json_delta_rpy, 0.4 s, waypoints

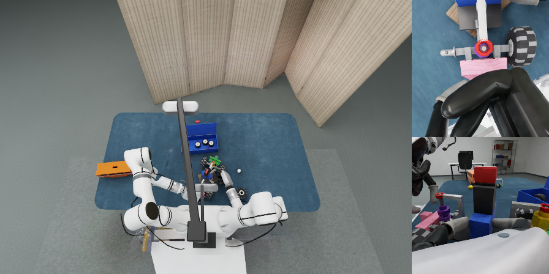R 271 -36 84, 19 97 -13, 98 -20 0, 31, tips -2 92 127, -16 120 152, -14 79 81, -30 80 71, -46 83 61. L 166 58 80, 17 -11 -98, -54 -84 0, 34, tips 0 89 126, 20 121 148, 18 80 81, 34 81 71, 54 79 71. Camera -100 -13 1288, 48 0 -88, -2 -100 -1

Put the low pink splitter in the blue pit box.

{"right": {"position": {"x": 1.1, "y": -3.0, "z": -2.0}, "rotation": {"roll": -0.5, "pitch": 0.0, "yaw": -0.5}, "grip": 0.00, "thumb": {"thumb_x": 0.0, "thumb_y": -0.1, "thumb_z": 0.1}, "index": {"index_x": 0.0, "index_y": -0.3, "index_z": -0.1}, "little": {"little_x": -0.1, "little_y": 0.0, "little_z": 0.1}}, "left": {"position": {"x": -6.1, "y": -4.7, "z": 1.8}, "rotation": {"roll": 0.2, "pitch": 0.2, "yaw": 4.0}, "grip": 0.34, "ring": {"ring_x": 0.0, "ring_y": 0.0, "ring_z": -0.1}, "little": {"little_x": 0.0, "little_y": 0.0, "little_z": -0.1}}}
